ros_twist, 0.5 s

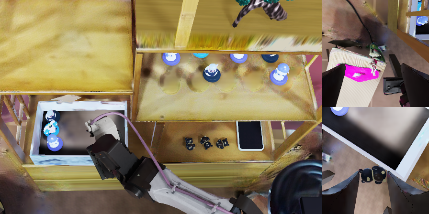R 242 33 122, 60 39 -70, 54 -84 -1, 43. L 280 391 308, 45 -4 -89, -3 -100 3, 87. Camera -110 -6 1166, 43 -10 -90, -3 -100 9

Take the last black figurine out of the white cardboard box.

right_twist: {linear: {x: -0.067, y: -0.118, z: -0.040}, angular: {x: 0.16, y: -0.21, z: 0.21}}
right_gripper: {position: 0.024}
left_twist: {linear: {x: 0.000, y: 0.000, z: 0.000}, angular: {x: 0.00, y: 0.00, z: 0.00}}
left_gripper: {position: 0.087}
